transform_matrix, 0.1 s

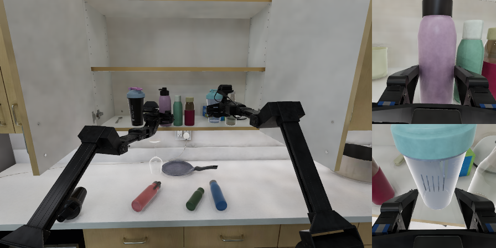R 736 -219 407, 94 8 -33, 8 -100 -1, 67. L 753 54 426, 92 -29 25, -31 -95 1, 57. Camera -286 13 627, 96 -7 -25, -7 -100 0
right matrix: 0.334 0.085 0.939 0.736 0.019 -0.996 0.083 -0.219 0.943 -0.010 -0.334 0.407; gripper: 0.067
left matrix: -0.237 -0.306 0.922 0.753 0.082 -0.952 -0.295 0.054 0.968 0.006 0.251 0.426; gripper: 0.057

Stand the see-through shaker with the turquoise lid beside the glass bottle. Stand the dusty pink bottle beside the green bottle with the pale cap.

right matrix: 0.355 0.071 0.932 0.738 0.021 -0.997 0.068 -0.227 0.935 -0.004 -0.355 0.390; gripper: 0.047
left matrix: -0.240 -0.303 0.922 0.753 0.085 -0.953 -0.291 0.055 0.967 0.008 0.254 0.429; gripper: 0.046
